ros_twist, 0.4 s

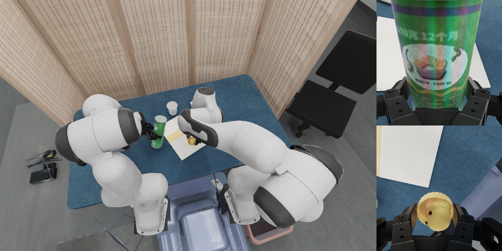R 260 -7 221, -17 18 -97, -73 -68 0, 44. L 374 187 125, 9 -75 -66, -89 -35 27, 65. Camera -186 43 1126, 51 -3 -86, -9 -100 -2

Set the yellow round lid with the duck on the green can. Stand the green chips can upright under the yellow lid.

right_twist: {linear: {x: 0.002, y: 0.043, z: 0.059}, angular: {x: -0.01, y: 0.00, z: -0.10}}
right_gripper: {position: 0.004}
left_twist: {linear: {x: -0.140, y: -0.046, z: 0.000}, angular: {x: -0.40, y: -0.40, z: -0.41}}
left_gripper: {position: 0.025}
